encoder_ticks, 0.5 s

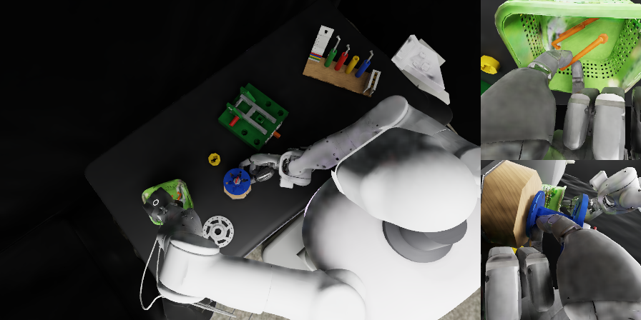R joints 58 -12 -19 73 -34 -37 6, 353 172 62, -8 94 -34, -88 10 47, 0, tips -36 -92 188, -35 -96 188, -22 -78 94, -2 -80 88, 17 -86 79. L joints 110 -38 -86 84 -39 -38 -12, 443 410 58, 1 0 -100, 85 52 1, 4, tips -46 89 185, -46 102 186, -27 82 91, -7 83 86, 12 89 76. Camera 222 258 1208, 16 -11 -98, -59 -81 -1
2702,1917,1836,2883,1656,1625,2113,0,-36,-92,188,-35,-96,188,-22,-78,94,-2,-80,88,17,-86,79,3304,1612,1067,3006,1600,1613,1913,4,-46,89,185,-46,102,186,-27,82,91,-7,83,86,12,89,76

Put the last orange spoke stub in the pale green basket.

2702,1917,1836,2883,1656,1625,2113,0,-36,-92,188,-35,-96,188,-22,-78,94,-2,-80,88,17,-86,79,3234,1610,1101,2961,1596,1603,1915,0,-46,89,185,-46,102,186,-27,82,91,-7,83,86,12,89,76
